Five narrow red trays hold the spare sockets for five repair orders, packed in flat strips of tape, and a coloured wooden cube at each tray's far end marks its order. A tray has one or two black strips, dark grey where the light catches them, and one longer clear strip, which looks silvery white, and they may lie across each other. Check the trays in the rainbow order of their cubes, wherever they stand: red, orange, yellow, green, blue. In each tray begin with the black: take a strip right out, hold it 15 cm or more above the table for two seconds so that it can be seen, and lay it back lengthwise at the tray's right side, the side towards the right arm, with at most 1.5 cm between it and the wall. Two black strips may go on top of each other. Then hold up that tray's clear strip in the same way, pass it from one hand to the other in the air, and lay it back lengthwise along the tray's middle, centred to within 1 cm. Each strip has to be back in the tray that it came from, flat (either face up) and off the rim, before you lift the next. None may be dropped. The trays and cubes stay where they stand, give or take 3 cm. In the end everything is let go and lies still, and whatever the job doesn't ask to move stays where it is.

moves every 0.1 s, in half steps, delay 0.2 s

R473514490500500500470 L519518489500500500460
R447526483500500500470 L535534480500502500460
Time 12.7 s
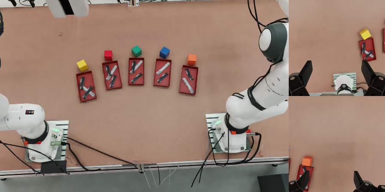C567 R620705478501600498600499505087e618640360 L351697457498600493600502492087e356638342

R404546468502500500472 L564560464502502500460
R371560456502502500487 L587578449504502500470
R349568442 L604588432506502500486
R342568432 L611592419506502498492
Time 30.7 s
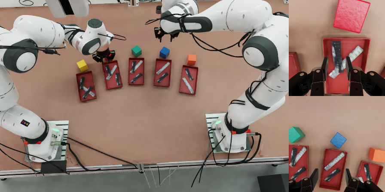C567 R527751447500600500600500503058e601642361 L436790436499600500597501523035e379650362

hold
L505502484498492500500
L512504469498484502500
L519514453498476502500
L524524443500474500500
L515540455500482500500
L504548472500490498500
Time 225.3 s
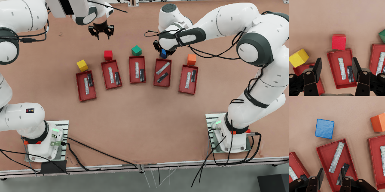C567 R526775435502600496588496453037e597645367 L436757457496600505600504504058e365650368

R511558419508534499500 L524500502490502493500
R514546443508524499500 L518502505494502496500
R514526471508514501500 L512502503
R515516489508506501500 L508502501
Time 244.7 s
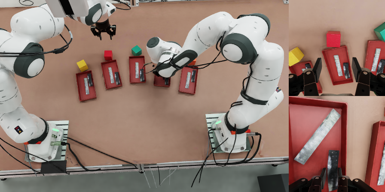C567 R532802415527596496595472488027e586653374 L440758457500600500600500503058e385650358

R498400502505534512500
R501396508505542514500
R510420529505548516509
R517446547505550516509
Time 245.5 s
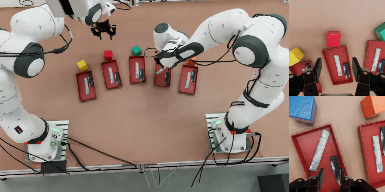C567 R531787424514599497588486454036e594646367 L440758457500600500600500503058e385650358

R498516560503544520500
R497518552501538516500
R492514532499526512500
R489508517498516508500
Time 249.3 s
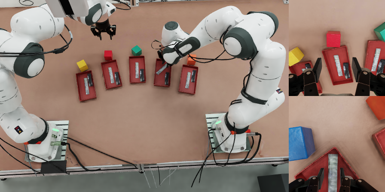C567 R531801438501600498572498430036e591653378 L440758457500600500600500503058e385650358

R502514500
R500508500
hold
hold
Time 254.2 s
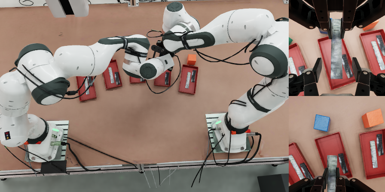C567 R529761430500600499591500459019e603639353 L524762418526577558591500459058e410659342

L494496498
L494496498
L494496498
L494496498
L494496498
L494496498
L494496498
L494496498
L494498498
L494500498
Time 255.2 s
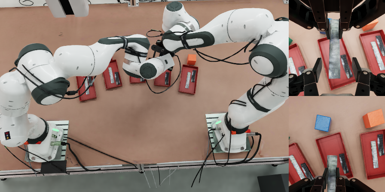C567 R528761430500600499591500459019e603639353 L524761418527577558591500459058e410659342

L494502498
L494502498
L496502498
hold
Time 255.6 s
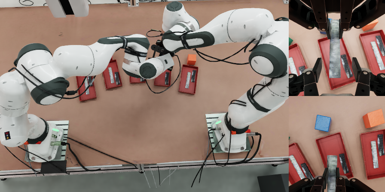C567 R528761430500600499591500459019e603639353 L524761418527577558591500459058e409658342

hold
hold
hold
L500500500500500500460
L500500500500500500460
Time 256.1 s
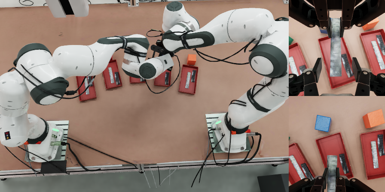C567 R528761430500600500591500459019e603639353 L523761417526577558591500459058e409658342

L500500500500500500460
L500500500500500500462
L502500500500500500479
L502500500500500500480
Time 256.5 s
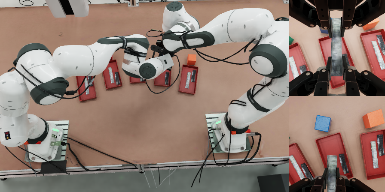C567 R529761430500600499591500459019e603639353 L523761418526577558591500459020e409658342

L502500500500500500480
L502500500500500500480
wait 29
R500498498500500500526
R500498500500500500526
R500498498500500500526
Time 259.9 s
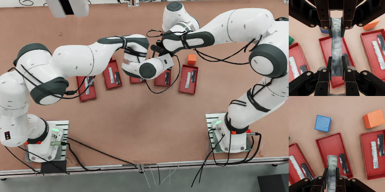C567 R529761430500600500591500459019e603639353 L523761418526577558591500459019e409658342

R500500498500500500518
R502500498500500500506 L494504506
L492506505
R504500498 L492506505
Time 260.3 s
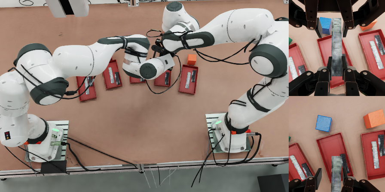C567 R528761430500600500591500459045e603639353 L524760417527577558591499459019e409658342

R504500498 L494506506
R504500498 L494506506
R504500498 L496506504
R504500498 L498504500
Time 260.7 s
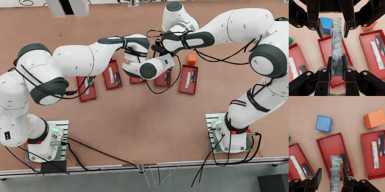C567 R528761430500600500591500459045e603639353 L524761417526577558591500459019e409658342

R504500498
hold
hold
R507474508
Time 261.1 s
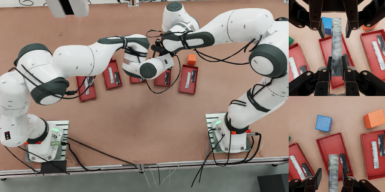C567 R528761430500600500591500459045e603639353 L523761418526577559591500459019e409658342

R509448517
R531426546500494500500
R550412571498486500500
R572428599496476500500 L500516498498494498490
R583450615496470500500 L502532496496488496490
R587474620494466500500 L504564496492478494490
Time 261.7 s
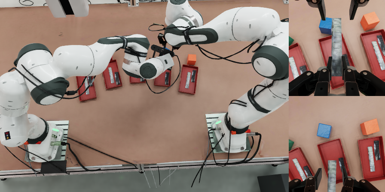C567 R533753437500600502592501461045e605638351 L523761418526577559591500459019e410659342

R585488622494462500500 L508588497491468491490
R580496625492462498500 L512612499491460489490
R576500631492460498500 L518624503491456487490
R574502635492462498500 L524624505495462490490
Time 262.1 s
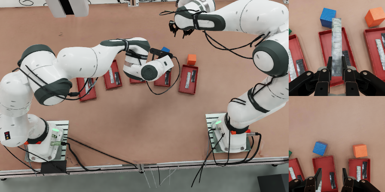C567 R548746453499600504597502475045e607639354 L522770416522579557595496468019e412662343

R574504637492462498500 L523620509497470492490
R563504620492466498500 L523598511500480494490
R553506606492470498500 L521580513504486494490
R528508572494478500500 L519556513504492494490
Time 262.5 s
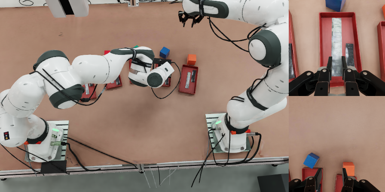C567 R562744471499600503600501492045e608641362 L522789415515582555598492484019e420671343

R507510545494484500500 L519540511504494494490
R496510524494490500500 L517528511504496494490
R491508511494492498500 L517522511504498494490
R493508510494492498500 L515512509504498494490
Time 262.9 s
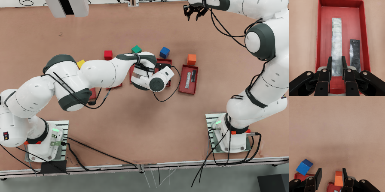C567 R568744480499600503600501500045e608644369 L522799415513582556599492488019e425678344

R493508510494492498500 L515506509504498494490
R491508511494494500500 L516502507504498494490
R493508512 L516498507504498494490
R495506510 L514498507504498494490
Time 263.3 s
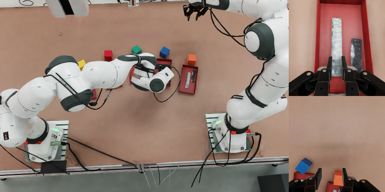C567 R567744480500600501600500502045e608644370 L523801416513582556599492488019e426680344

R498504504 L514500507504498494490
L512500507
R500496496 L508502504
R502494494 L506502504
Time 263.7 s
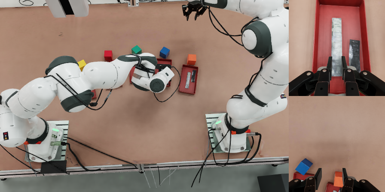C567 R567745482500600500600500504045e607646373 L524801416514581556599491489019e426681344

R502494494 L502500504
R502496494 L500498504
R502496494 L498496502
R502496494
